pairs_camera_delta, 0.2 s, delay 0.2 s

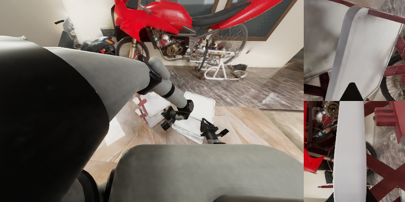R 346 129 605, 0 -71 71, 0 71 71, 14. L 75 91 639, -61 3 79, -55 -73 -40, 0. Base. Camera 750, 0 -70 -71

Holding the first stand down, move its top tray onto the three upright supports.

R: position x=-1 y=+11 z=+12 rotation rx=+0.0 ry=-0.1 rz=-0.1 grip=-14 | L: position x=+0 y=+0 z=+0 rotation rx=+0.0 ry=-0.1 rz=+0.1 | base forward=+0 left=+0 turn_left=+0.0
